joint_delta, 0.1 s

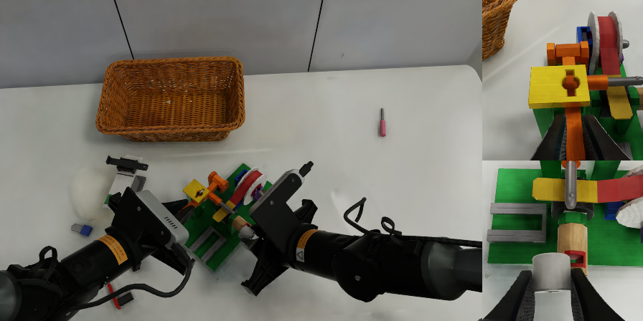R joints 57 87 -28 31 -9 -25, 211 -22 93, 45 52 -73, 75 -67 -1, 21. L joints -31 89 -13 18 -44 -8, 256 86 120, 62 -63 -46, -71 -70 -1, 10. Camera -1 15 684, 52 -4 -85, -9 -100 0

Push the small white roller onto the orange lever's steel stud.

R493512485511476503479 L500500500500500500490
